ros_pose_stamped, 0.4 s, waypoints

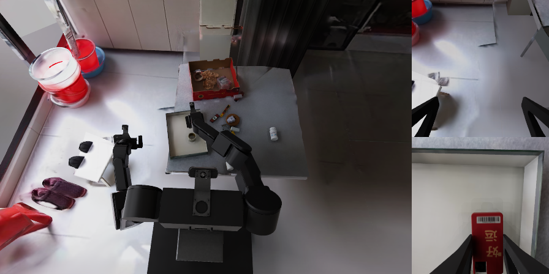R 571 75 39, 35 10 -93, 26 -97 -1, 33. L 432 408 100, 78 3 -62, 2 -100 -3, 99. Camera -160 -11 1255, 47 1 -88, 4 -100 1
right_pose: {position: {x: 0.5710, y: 0.0749, z: 0.0392}, orientation: {x: -0.975, y: -0.126, z: -0.183, w: 0.028}}
right_gripper: {position: 0.0331}
left_pose: {position: {x: 0.4322, y: 0.4076, z: 0.0996}, orientation: {x: -0.901, y: -0.002, z: -0.434, w: 0.016}}
left_gripper: {position: 0.0991}

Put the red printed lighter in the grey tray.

right_pose: {position: {x: 0.5632, y: 0.0795, z: 0.0209}, orientation: {x: -0.976, y: -0.131, z: -0.171, w: 0.026}}
right_gripper: {position: 0.0000}
left_pose: {position: {x: 0.4321, y: 0.4076, z: 0.0995}, orientation: {x: -0.900, y: -0.002, z: -0.435, w: 0.016}}
left_gripper: {position: 0.0990}
